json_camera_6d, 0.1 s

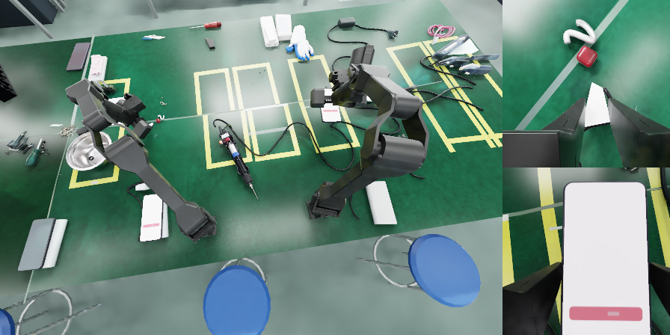R 307 -250 683, 2 -10 99, 100 0 -2, 68. L -443 -181 741, 26 9 96, 71 65 -25, 16. Camera 659, -1 -34 -94
{"right": {"position": [0.307, -0.250, 0.683], "rotation": [0.000, -0.995, -0.100, 1.000, 0.002, -0.016], "gripper": 0.068}, "left": {"position": [-0.443, -0.181, 0.741], "rotation": [0.652, -0.751, -0.106, 0.713, 0.654, -0.253], "gripper": 0.016}}

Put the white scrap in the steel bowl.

{"right": {"position": [0.243, -0.280, 0.696], "rotation": [-0.052, -0.993, -0.102, 0.999, -0.053, 0.011], "gripper": 0.028}, "left": {"position": [-0.443, -0.176, 0.707], "rotation": [0.656, -0.747, -0.109, 0.711, 0.660, -0.244], "gripper": 0.008}}
